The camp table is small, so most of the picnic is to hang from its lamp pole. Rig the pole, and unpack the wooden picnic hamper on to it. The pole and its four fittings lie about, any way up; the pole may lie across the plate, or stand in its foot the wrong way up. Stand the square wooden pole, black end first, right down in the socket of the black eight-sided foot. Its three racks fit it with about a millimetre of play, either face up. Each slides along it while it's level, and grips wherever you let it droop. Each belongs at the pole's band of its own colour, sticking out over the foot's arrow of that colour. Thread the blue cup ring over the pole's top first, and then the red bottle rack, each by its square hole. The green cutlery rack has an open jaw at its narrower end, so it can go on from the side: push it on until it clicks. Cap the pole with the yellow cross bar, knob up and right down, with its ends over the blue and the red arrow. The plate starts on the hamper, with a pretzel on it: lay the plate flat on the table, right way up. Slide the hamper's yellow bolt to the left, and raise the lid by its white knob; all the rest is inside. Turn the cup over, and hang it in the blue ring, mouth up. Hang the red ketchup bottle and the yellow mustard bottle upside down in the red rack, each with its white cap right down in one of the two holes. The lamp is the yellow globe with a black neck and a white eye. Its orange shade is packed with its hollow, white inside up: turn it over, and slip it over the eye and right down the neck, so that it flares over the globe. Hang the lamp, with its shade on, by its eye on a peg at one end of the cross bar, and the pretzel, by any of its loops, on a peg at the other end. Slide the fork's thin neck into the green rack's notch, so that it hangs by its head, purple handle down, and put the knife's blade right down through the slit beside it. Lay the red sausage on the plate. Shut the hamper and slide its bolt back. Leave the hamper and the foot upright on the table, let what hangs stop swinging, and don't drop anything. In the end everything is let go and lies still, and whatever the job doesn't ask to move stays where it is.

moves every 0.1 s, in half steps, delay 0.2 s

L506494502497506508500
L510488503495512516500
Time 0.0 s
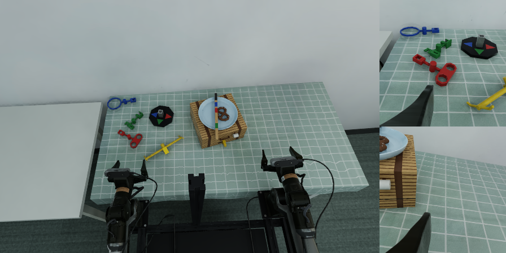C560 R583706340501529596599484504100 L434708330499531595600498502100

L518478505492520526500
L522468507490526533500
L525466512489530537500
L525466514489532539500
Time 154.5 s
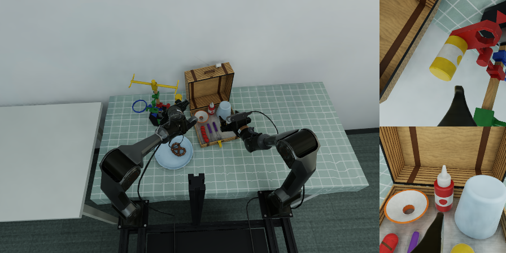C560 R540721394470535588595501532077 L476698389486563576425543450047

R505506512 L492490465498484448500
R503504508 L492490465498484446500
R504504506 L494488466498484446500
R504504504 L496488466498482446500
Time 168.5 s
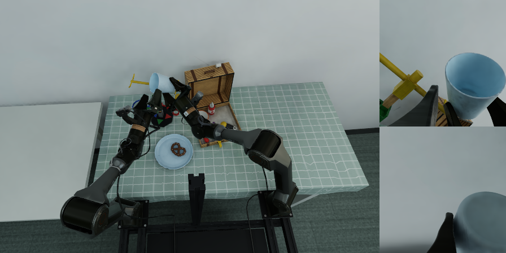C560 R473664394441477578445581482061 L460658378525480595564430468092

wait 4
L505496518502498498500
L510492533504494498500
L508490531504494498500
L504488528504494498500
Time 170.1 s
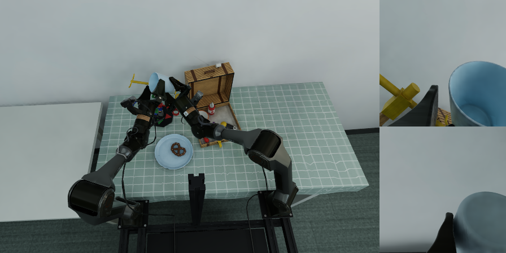C560 R472663394441477577445581482061 L463656388522479595564430469092

L501496510
L500498504
hold
hold
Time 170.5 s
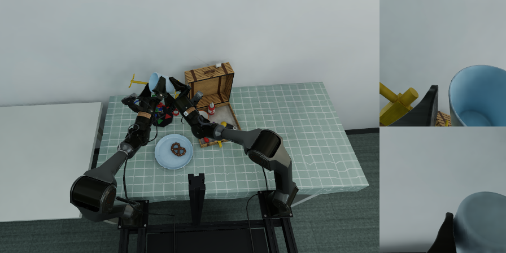C560 R472663394441477577445581482061 L463656390522479595565430469092

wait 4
L500498500502500500460
L500498500502500500460
L500500500500500500460
L500500500500500500460
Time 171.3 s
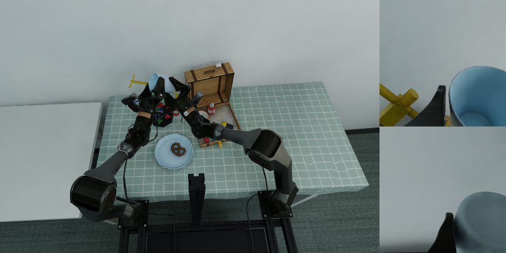C560 R472663394441477577445581482061 L463655390522478595565430469074

L500500500500500500460
L500500500500500500460
hold
hold
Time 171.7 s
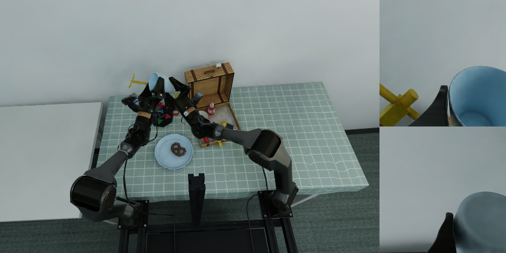C560 R472663394441477577445581482061 L463655390522478595565430469074

hold
hold
R500500500500500500517
R500500500500500500517
R500500500500500500515
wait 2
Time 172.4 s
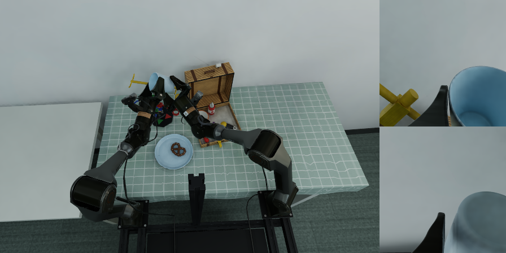C560 R472663394441477577445581482077 L463655390522478595565430469074

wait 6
R517508479
R533516458
R544518447502502494500 L478514493496494506490
R544518447505502488500 L455528485489490513490
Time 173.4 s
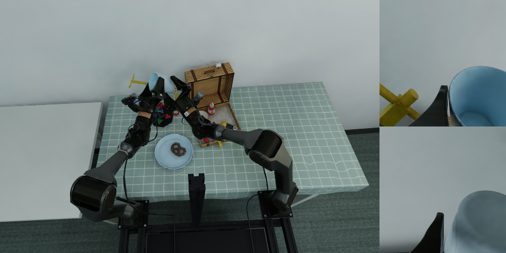C560 R474664391441478577445582482077 L463655390522478595565430469074

R537510462509504481500 L436540476483484519490
R530506476512506475500 L424548473478480523490
R521504483512504475500 L436546474480484525490
R521510483512504469500 L433546477480482527490
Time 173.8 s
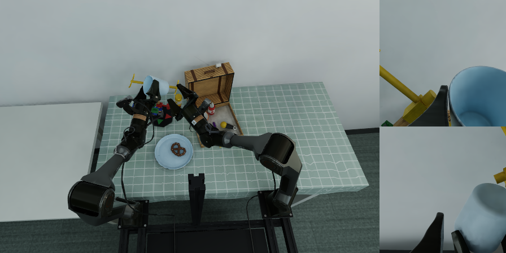C560 R480665384439480577452586485077 L454659388515485598571433479074

R523516482515502463500 L429546481478480529490
R519516483512502467500 L441540486480484525490
R521516485512502467500 L440546494480484523490
R525516486514502465500 L438552502478484523490
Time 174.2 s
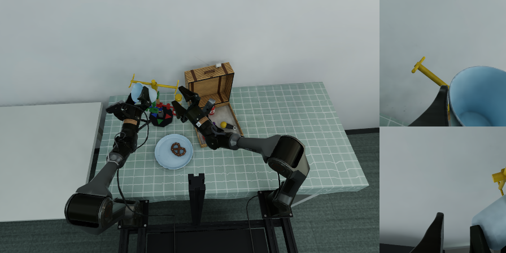C560 R483665380437483576465593492077 L443665385506497600581442493074

R525518486514502467500 L440554504480484523490
R525518486514502467500 L447564516478488525490
R525518486514502467500 L450574527476490524490
R527518484514502465500 L452580535474490526490
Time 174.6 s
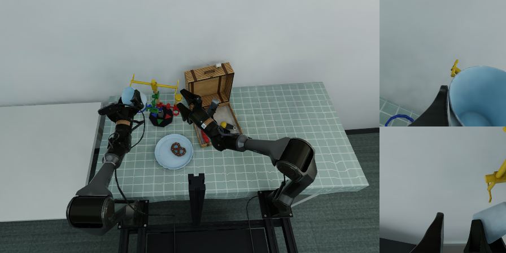C560 R487665377434487574480598499077 L433671386497505600587451505074

R521516491510502475500 L466556526481494519490
R521518489510502475500 L476546534485498519490
R525518488512502473500 L477546547485500521490
R529520484514502467500 L476554561482502527490
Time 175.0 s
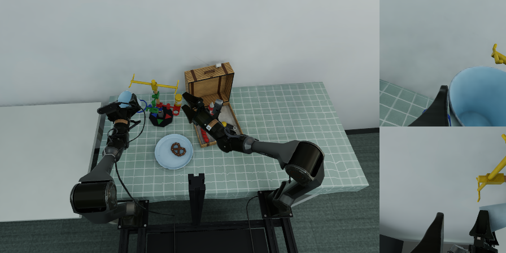C560 R490665374433491574493600505077 L427682390492516598592463514074

R523518490512502475500 L483538543487502521490
R523518488512500473500 L493538546487504521490
R527520486514500471500 L500542554484508523490
R531522484514500469500 L502544562484508523490
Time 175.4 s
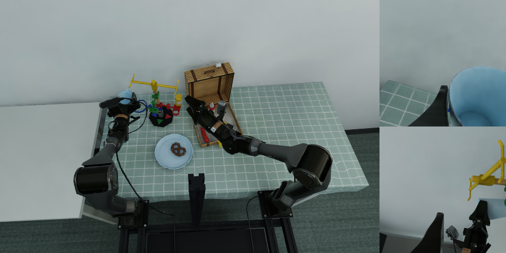C560 R493666371432495573506599512077 L424689399491522597596475515074

R538524478519500463500 L514548559486510523490
R544524473521500457500 L526548554488512523490
R548526469525500454500 L529552538491510515490
R550528469527500452500 L526554524495506508490
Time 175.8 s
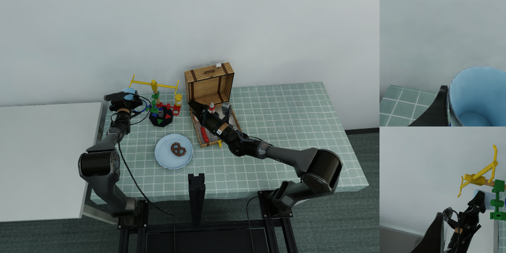C560 R499667367431499572522595522077 L425697409493529596599489511074

R550530469527500454500 L513534511
R550530469527498454500 L506512504
R550530469527498454500
R550530469529498454500
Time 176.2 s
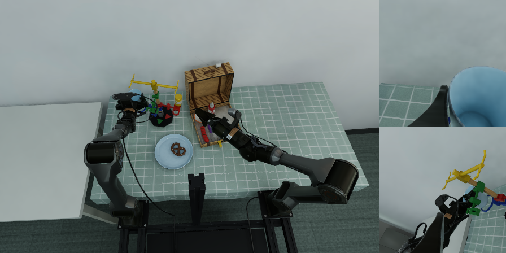C560 R507669362430504571542583536077 L428704412494531595599493508074

R550530469529498454500
R550530469529496454500
R550530469531496454500
R548532469531496456500
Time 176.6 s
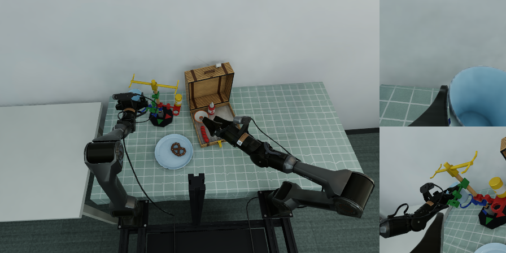C560 R515671356430508571558564550077 L428704412494530595599493508074

R548532469531496456500
R546532471529498458500
R533528482520498469500
R529526486518498473500
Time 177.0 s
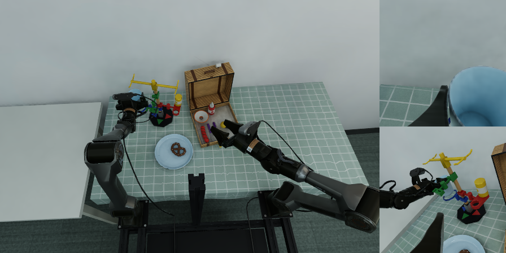C560 R523674350430510570568540562077 L428704412494530595599493508074

R527524488514500477500
R525524486514500477500
R523524488511500479500
R516522495507502486500
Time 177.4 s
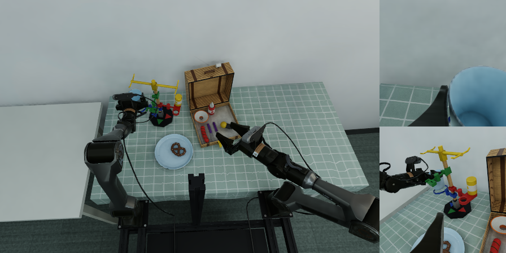C560 R527676347430512570571524567077 L428704412494530595599493508074

R514520495505502488500
R514520497505502488500
R516520495505500488500
R517522493505500486500
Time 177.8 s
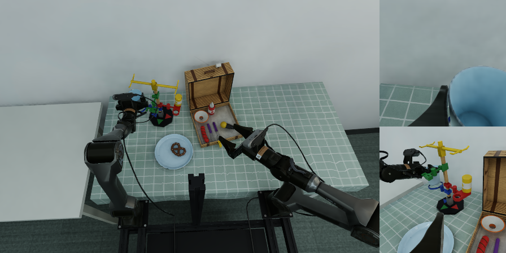C560 R529677346430512571572515568077 L428704412494530595599493508074

R514520495505500488500
R510518499503502492500
R506516500
R504514502
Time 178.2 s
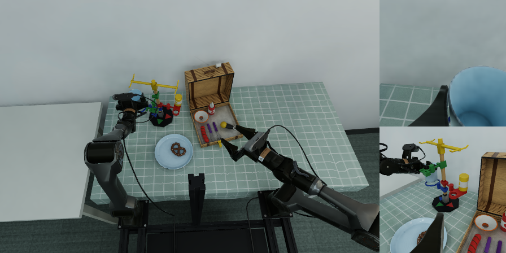C560 R531678345430512571572509569077 L428704412494530595599493508074

R502512502
R502510502
R500508500
R500504500
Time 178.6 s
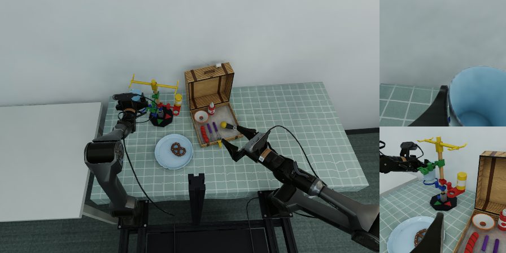C560 R532679345432513572573508568077 L428704412494530595599493508074

hold
hold
hold
hold
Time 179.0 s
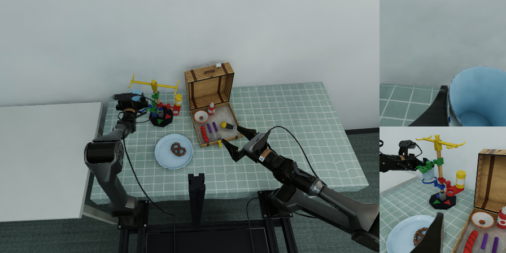C560 R532679345432514572573508568077 L428704412494530595599493508074

hold
L502512502502502504490
L502522502502502506490
L502534502502502506490
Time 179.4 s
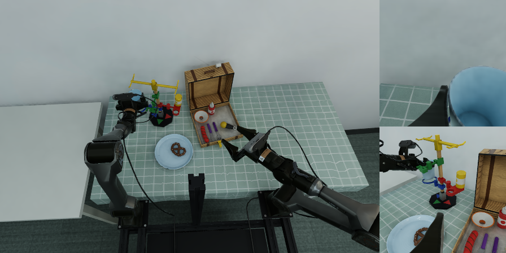C560 R532679345432514572573508568077 L428704412494530595599493508074

L504548502
L504550502
L502544502
L502538502
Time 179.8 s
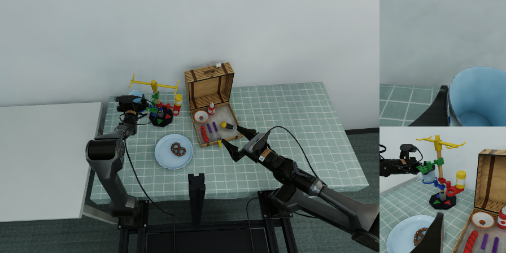C560 R532679345432513572573508568077 L428709412495528596600495507074

L500526502
L502526500
L502526500
L502528500
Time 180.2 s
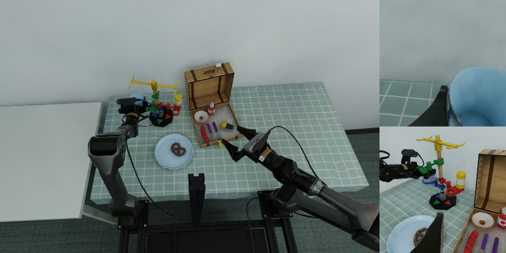C560 R532679345432513572573508568077 L429712412495528596600495507074

L500530500
L500528500
L500522500
L500516500
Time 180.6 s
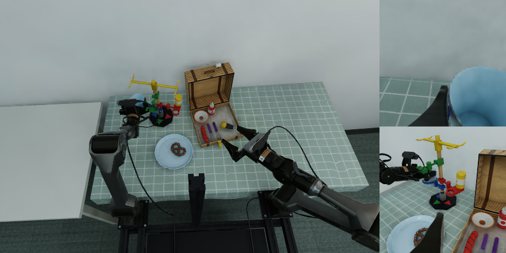C560 R532679345432513572573508568077 L429715412495528596600495507074

L500514500
L500514500
L500510500
L500506500
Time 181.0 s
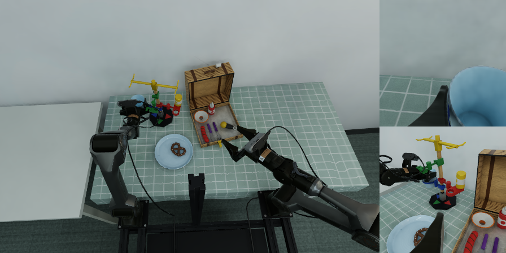C560 R532679345432513572573508568077 L429716412495528596600495507074

hold
hold
L500502500498500500515
L500502500498500500515
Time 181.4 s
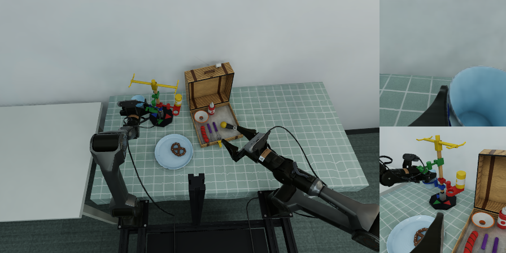C560 R532679345432513572573508568077 L429716412495529596600495507074

L500502500498500500513
hold
hold
hold
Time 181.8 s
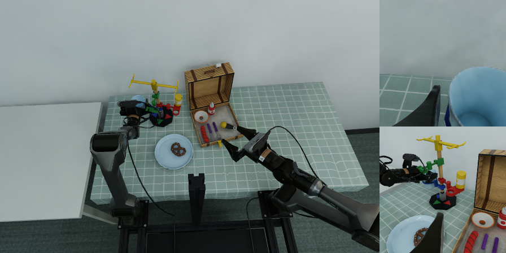C560 R532679345432513572573508568077 L429716412495529596600495507088

hold
hold
hold
hold
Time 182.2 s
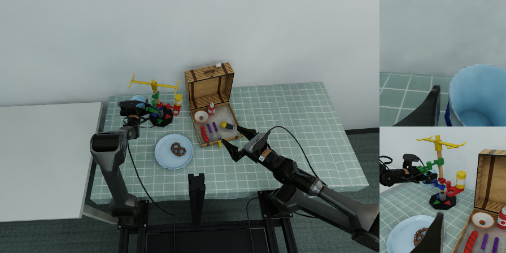C560 R532679345432513572573508568077 L429717412495530595600495507088

hold
L501492478
L503484454
L512484435502500502500
L523480429502502504500
L541484433503506508500
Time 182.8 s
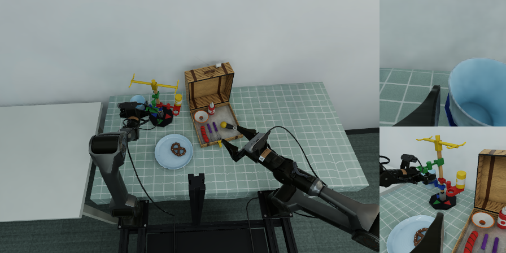C560 R532679345432513572573508568077 L430716406495531595600496507088

L554486436503510512500
L554490446503510512500
L559490452501510512491
L565488454501510510491
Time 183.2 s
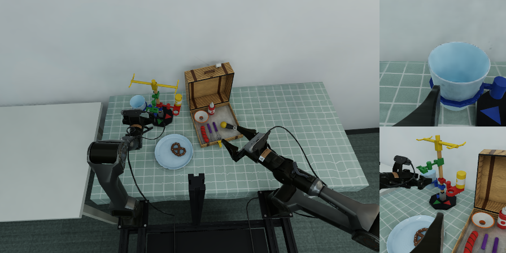C560 R532679345432513572573508568077 L438715396498531595600501502088

L571488455501510512495
L575488459501510510491
L577486465501510508491
L576486467502512506495
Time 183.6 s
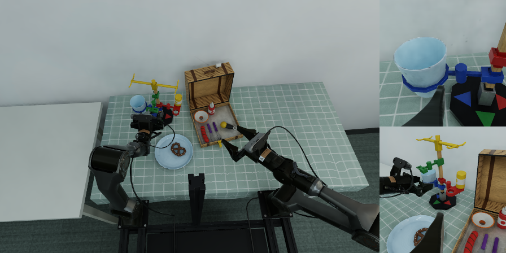C560 R532679345432513572573508568077 L450714389503532595600507494076

L578488471500512504491
L580492475498514504492
L582492479498514502500
L587490490500516500491
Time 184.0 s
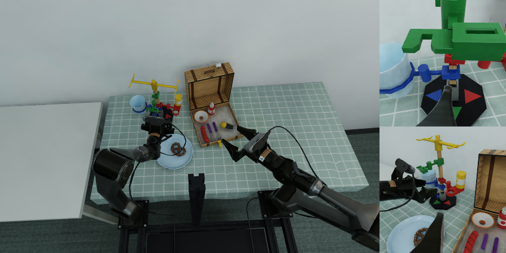C560 R532679345432513572573508568077 L464713385509533594599511487064

L588492496500516498491
L588496500500516500500
L588508510498516500492
L587514520498516500492
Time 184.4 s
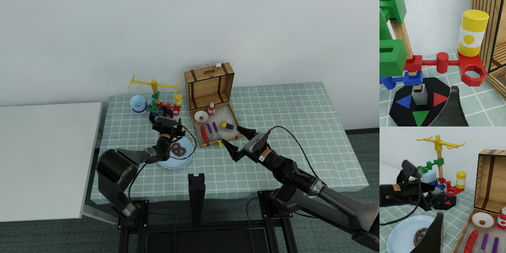C560 R532679345432513572573508568077 L478711384518533593597510477055

L584518526500514498500
L582522530500512498500
L580524533500512496500
L580524537500512496500
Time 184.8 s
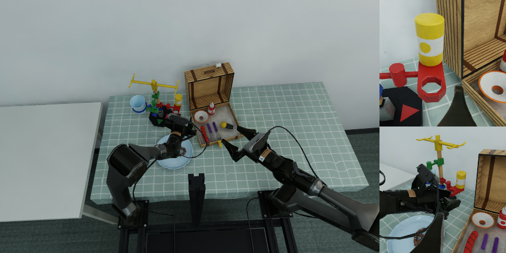C560 R532679345432513572573508568077 L492714387525534591595510470048

L580526539499514492500
L576526537499514492500
L566524533499514492500
L554520526498512494500
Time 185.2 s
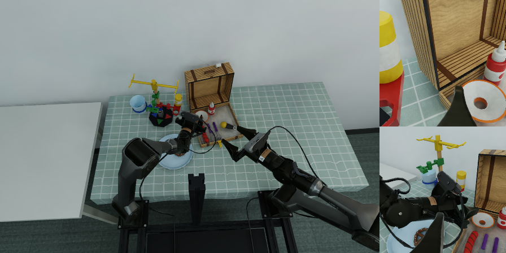C560 R532679345432513572573508568077 L504719394531533589593507464048

L535510514498508496500
L529508514498508496500
L525506514498506496500
L527508514500508494500
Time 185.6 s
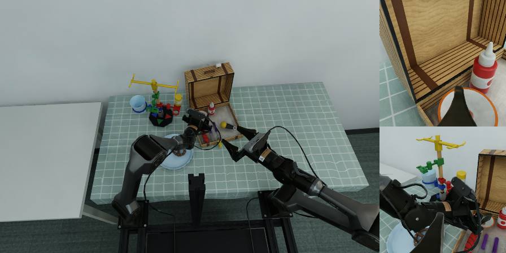C560 R532679345432513572573508568077 L510723398536534587592504460048

L523508512500506496500
L519506511500506496500
L517502511500506496500
L517502513500506496500
